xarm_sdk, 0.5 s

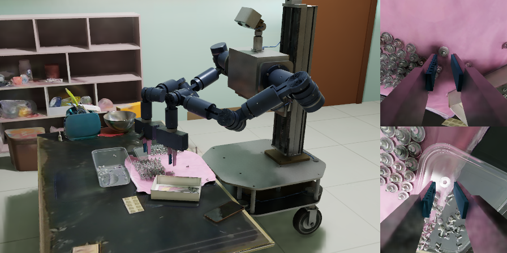R 517 -162 31, 3 2 -100, 34 -94 -1, 26. L 454 70 56, 0 1 -100, -50 87 1, 19. Camera 958 1674 848, -33 -88 -34, -94 35 0
right.set_servo_cartesian([517.5, -161.6, 30.7, -179.5, -1.9, 19.9])
right.set_gripper_position(239)
left.set_servo_cartesian([454.3, 69.8, 56.4, 179.7, 0.2, -150.3])
left.set_gripper_position(178)

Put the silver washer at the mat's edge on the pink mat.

right.set_servo_cartesian([517.4, -161.6, 30.6, -179.5, -1.9, 19.9])
right.set_gripper_position(236)
left.set_servo_cartesian([454.5, 77.4, 63.2, 180.2, -0.1, -149.7])
left.set_gripper_position(171)
